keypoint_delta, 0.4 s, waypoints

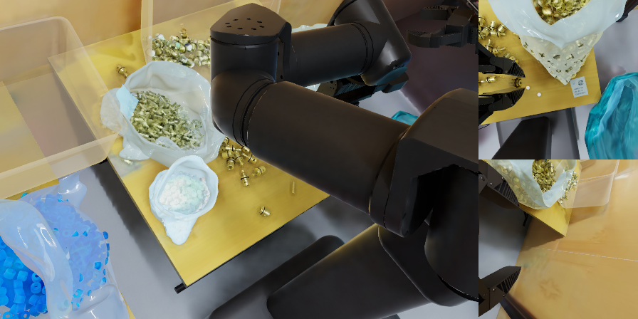R 609 693 825, -68 56 47, 56 -1 83, 94. L 384 765 512, 17 98 7, 41 -1 -91, 18. Camera 884, 22 85 48, 97 -25 0

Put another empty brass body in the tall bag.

L473416602531483570528483535
